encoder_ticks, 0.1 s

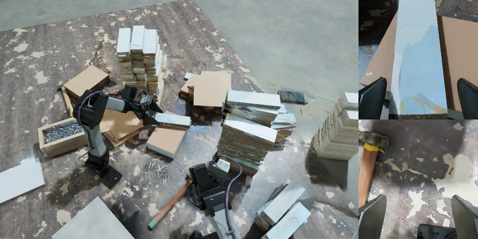R joints 56 52 58 -67 28 40, 153 -192 201, 63 8 -77, 14 -99 1, 69. L joints 14 101 46 10 74 43, 372 243 105, 43 -88 -19, -90 -44 1, 77. Camera -178 -267 1103, 48 33 -81, 58 -82 1
2680,2638,2708,1282,2368,2501,69,2211,3192,2571,2166,2893,2533,77

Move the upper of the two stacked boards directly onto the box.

2680,2638,2708,1282,2368,2501,70,2209,3200,2566,2173,2885,2527,76
